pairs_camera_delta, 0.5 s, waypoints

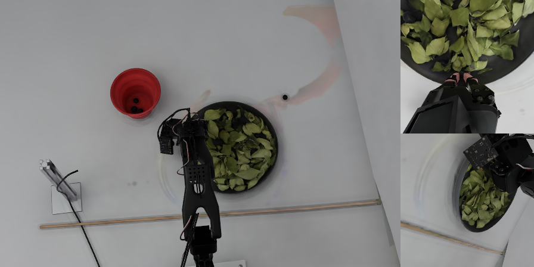R -27 22 1403, -4 19 98, -27 94 -20, 6. Camera 1358, 0 -34 -94

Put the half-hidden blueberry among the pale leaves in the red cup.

position x=+2 y=-7 z=-17 rotation rx=+0.7 ry=+2.4 rz=+13.4 grip=-5
